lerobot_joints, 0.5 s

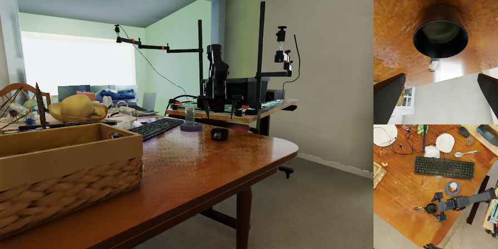R joints 37 131 86 -1 3 -176, 469 340 95, 60 38 -71, -53 85 0, 85. Camera 1253 781 229, -78 -60 -19, -61 79 0
{"j1.pos": 36.9, "j2.pos": 131.0, "j3.pos": 86.3, "j4.pos": -0.5, "j5.pos": 3.2, "j6.pos": -176.3, "grip.pos": 99}

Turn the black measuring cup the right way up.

{"done": true}
